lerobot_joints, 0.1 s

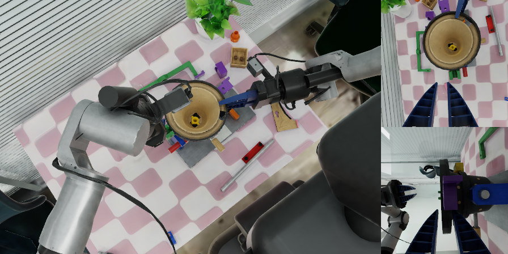R joints -39 -56 85 -79 -33 -53 14, 347 -49 164, 38 93 -2, 0 -2 -100, 24. L joints -69 71 -50 -110 95 74 132, 392 128 281, 12 -37 -92, -98 7 -16, 16. Camera 153 208 1120, 20 -15 -97, -59 -81 0
{"right_j1.pos": -39.3, "right_j2.pos": -55.6, "right_j3.pos": 84.7, "right_j4.pos": -79.1, "right_j5.pos": -32.8, "right_j6.pos": -53.5, "right_j7.pos": 13.8, "right_grip.pos": 24, "left_j1.pos": -68.6, "left_j2.pos": 71.3, "left_j3.pos": -49.6, "left_j4.pos": -109.8, "left_j5.pos": 94.8, "left_j6.pos": 74.0, "left_j7.pos": 132.3, "left_grip.pos": 16}

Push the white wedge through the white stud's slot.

{"right_j1.pos": -38.2, "right_j2.pos": -57.9, "right_j3.pos": 85.2, "right_j4.pos": -79.2, "right_j5.pos": -32.2, "right_j6.pos": -55.8, "right_j7.pos": 14.2, "right_grip.pos": 24, "left_j1.pos": -68.6, "left_j2.pos": 71.3, "left_j3.pos": -49.6, "left_j4.pos": -109.8, "left_j5.pos": 94.8, "left_j6.pos": 74.0, "left_j7.pos": 132.3, "left_grip.pos": 17}
